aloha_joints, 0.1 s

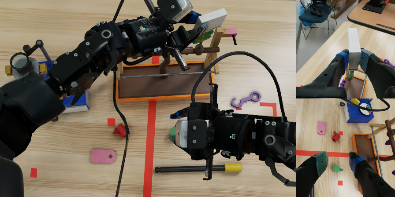R joints 39 68 -66 116 28 33 -8, 234 -51 235, 21 76 -61, 95 0 32, 29. L joints -60 -18 67 67 -58 -18 17, 426 -96 294, 45 -83 -31, -88 -48 0, 15. Camera 54 -15 910, 33 2 -94, 6 -100 0
[-1.044, -0.307, 1.173, 1.163, -1.012, -0.312, 0.299, 0.15, 0.688, 1.191, -1.154, 2.024, 0.491, 0.580, -0.132, 0.30]

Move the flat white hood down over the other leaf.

[-1.039, -0.311, 1.168, 1.157, -1.016, -0.320, 0.300, 0.00, 0.688, 1.191, -1.154, 2.024, 0.491, 0.580, -0.132, 0.31]
